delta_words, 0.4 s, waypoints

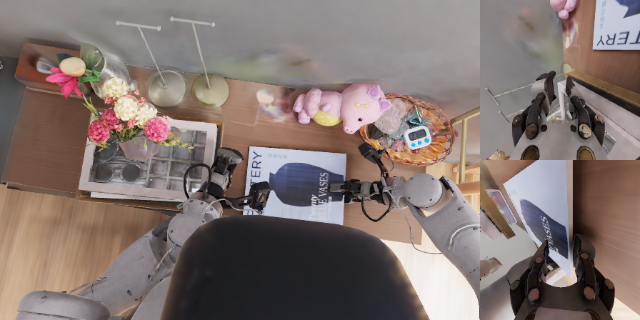R 271 1030 101, -67 73 12, 71 68 -16, 45. L -20 876 165, 35 53 78, -11 84 -52, 18. Camera 1061, 0 98 18, 100 0 0

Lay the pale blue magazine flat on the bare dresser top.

R right 15 up 11 away 3 tipaway 1 open 16 L right 1 up 8 near 5 cw 1 tipright 2 open 37
